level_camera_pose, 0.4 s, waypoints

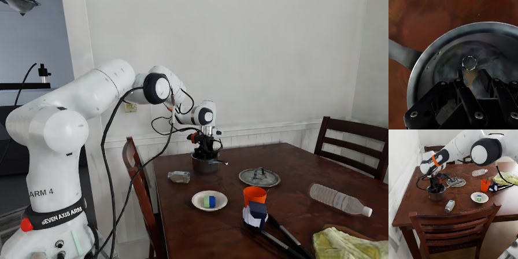R 42 471 1108, -10 98 -15, -82 0 57, 36. Camera 494, -1 23 97, 100 3 0
R511618527490598485418500557036

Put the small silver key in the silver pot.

R510598526490598485418500557036
